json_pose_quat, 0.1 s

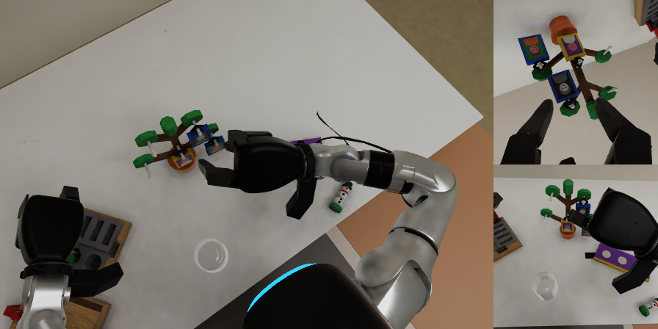R 332 -43 188, 85 31 -43, -15 91 38, 54, tips -4 66 147, -1 135 144, -47 55 75. L 413 272 135, 51 42 -75, 63 -77 -1, 43, tips 13 76 135, 14 136 133, 55 59 66. Camera 116 21 765, 28 -17 -95, -54 -84 -1
{"right": {"position": [0.332, -0.043, 0.188], "rotation": [0.494, 0.033, 0.845, 0.204], "gripper": 0.054, "thumb": [-0.004, 0.066, 0.147], "index": [-0.001, 0.135, 0.144], "middle": [-0.047, 0.055, 0.075]}, "left": {"position": [0.413, 0.272, 0.135], "rotation": [0.120, -0.882, -0.314, -0.330], "gripper": 0.043, "thumb": [0.013, 0.076, 0.135], "index": [0.014, 0.136, 0.133], "middle": [0.055, 0.059, 0.066]}}

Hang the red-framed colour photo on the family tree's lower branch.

{"right": {"position": [0.304, -0.033, 0.195], "rotation": [0.380, 0.042, 0.873, 0.304], "gripper": 0.062, "thumb": [-0.004, 0.067, 0.147]}, "left": {"position": [0.392, 0.259, 0.155], "rotation": [0.049, -0.921, -0.316, -0.221], "gripper": 0.035}}
